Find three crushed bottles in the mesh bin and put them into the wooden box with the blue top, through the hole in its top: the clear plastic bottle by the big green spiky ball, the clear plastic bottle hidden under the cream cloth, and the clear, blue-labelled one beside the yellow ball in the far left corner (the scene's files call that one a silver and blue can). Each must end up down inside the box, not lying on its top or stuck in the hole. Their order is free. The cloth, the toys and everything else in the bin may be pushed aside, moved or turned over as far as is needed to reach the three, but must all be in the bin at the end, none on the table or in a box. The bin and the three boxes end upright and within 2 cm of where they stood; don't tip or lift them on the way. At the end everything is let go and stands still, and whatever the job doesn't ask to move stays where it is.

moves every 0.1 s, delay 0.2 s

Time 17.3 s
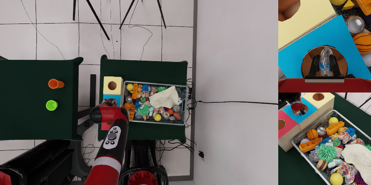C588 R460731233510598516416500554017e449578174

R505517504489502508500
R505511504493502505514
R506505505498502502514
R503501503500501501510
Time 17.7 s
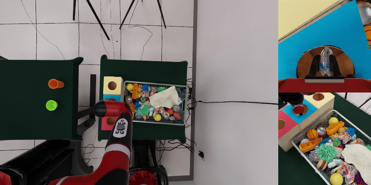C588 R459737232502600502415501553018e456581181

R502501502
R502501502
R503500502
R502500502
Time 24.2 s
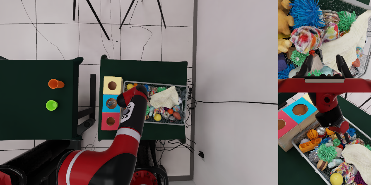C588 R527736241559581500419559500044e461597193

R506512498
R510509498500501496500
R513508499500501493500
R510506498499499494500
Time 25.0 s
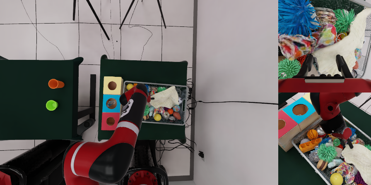C588 R535742241567574499426567502044e459607195

R499496499500499499492
R499494499500500499484
R498494499500500499484
R498494499500499500484
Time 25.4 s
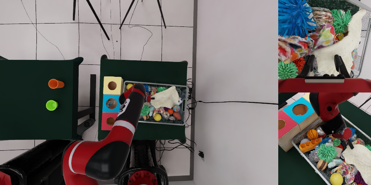C588 R536742241570571500429570501035e456611195

R498494499500499500485
R498495499500500499487
R498498499499500499489
R498499499500499500490
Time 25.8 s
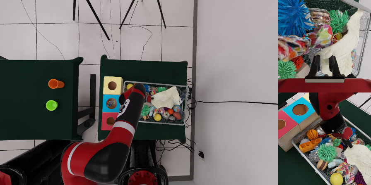C588 R536740241570571500429570501015e455609194

R498500499500499500494
R498499498500500499494
R498499499499500499494
R498493500
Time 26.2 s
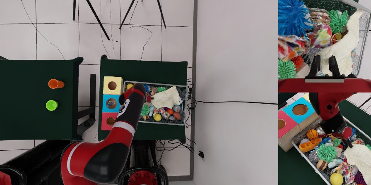C588 R536740241570571500429570501015e455609194

R498488500
R498484499
R498483499
R498485499
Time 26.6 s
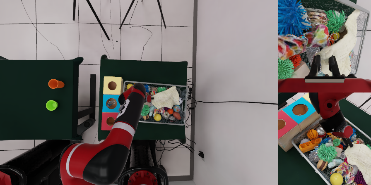C588 R536738241570571499429570501015e455607193

R497485499
R497484498
R497483499
R498482499
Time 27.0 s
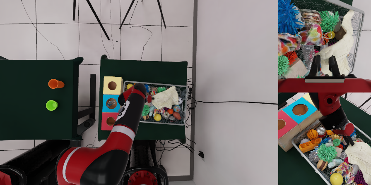C588 R536732241570571499429570501015e455603192

R498485499
R498491499
R497497498
R497499498
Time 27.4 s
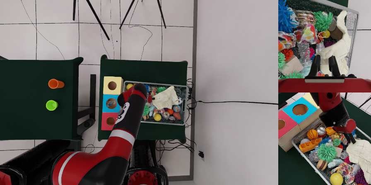C588 R536727241570571500429570501015e455599190

R497499498
R497499498
R497499499
R498499499
R498499499
R498499499
R498499499
R498499499
R498499499
hold
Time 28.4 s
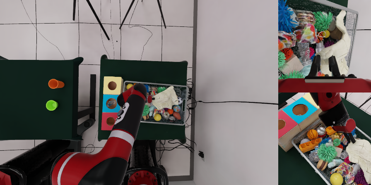C588 R536726241570571500429570501015e455598190

hold
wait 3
R506501499500501500490
R512502498
R517504498500503500490
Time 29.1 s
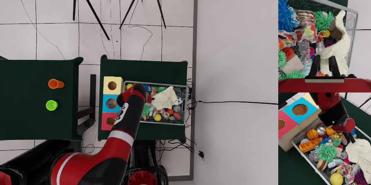C588 R535726241571571500429571500014e455598190

R521504497500503500490
R521505497500503500490
R521504497500503500490
R521505497500503500490
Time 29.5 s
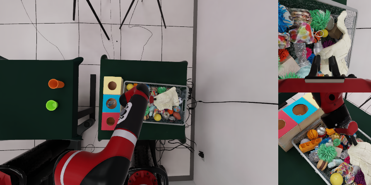C588 R540727240570571498429570502014e457599192

R519504498500503500490
R518506499
R518508499
R518509498
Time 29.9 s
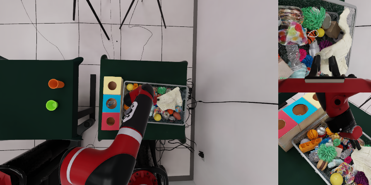C588 R546728239570571496429570504014e461600194

R518509497
R518510498
R518510498
R518511498
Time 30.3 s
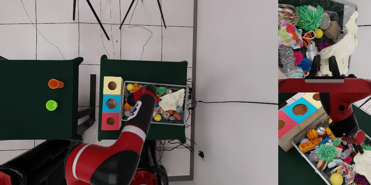C588 R550731239570571496429570505014e464602196

R517510498
R517510498
R518510498
R518511498
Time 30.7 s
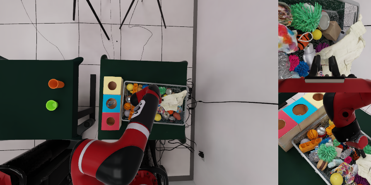C588 R555735239570571496429570505014e467605199

R518511498
R513507498500501500532
R509503499500501500531
R505501500500501500524
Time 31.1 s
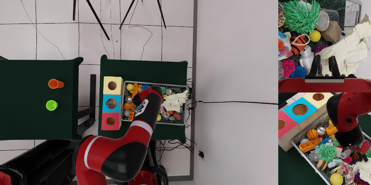C588 R559738238570571495429570505018e470607201

R504501500500501500505
R504501500
R504501500
R503501500
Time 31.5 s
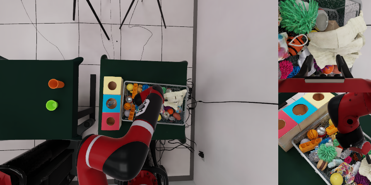C588 R560738238570571495429570505044e471608201

R502502499
hold
R496497500
R492492501
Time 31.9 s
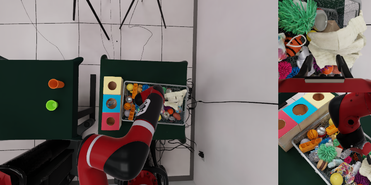C588 R561738238570571495429570506044e471608201

R488489502
R489492502
R487493500502498503500
R486492498503498505500
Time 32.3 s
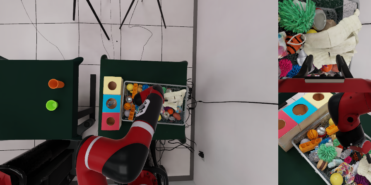C588 R559736238570571494429570506044e470605200

R485490497504498506500
R489493499503499504500
R490495495505498507500
R488497493508497511500
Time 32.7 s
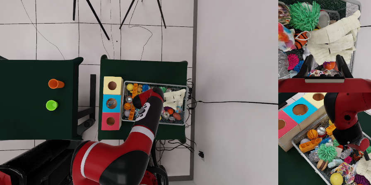C588 R555733237566575498425566507044e470599198

R493495490506499510500
R494494491506499510500
R491495492508498512500
R494495491506499510500
